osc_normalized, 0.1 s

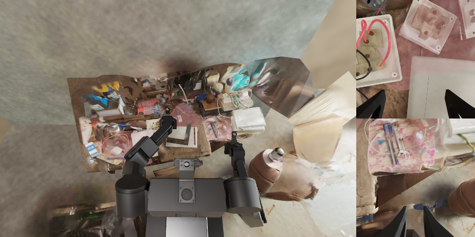R 398 -279 130, 66 1 -75, 0 -100 -1, 19. L 568 116 77, 34 5 -94, 5 -100 -3, 68. Camera -184 15 1275, 56 2 -83, 1 -100 -2

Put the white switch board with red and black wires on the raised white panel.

[0.000, 0.000, 0.000, 0.000, 0.000, 0.000, 0.60, 0.066, 0.127, 0.006, 0.014, -0.004, 0.048, -0.38]
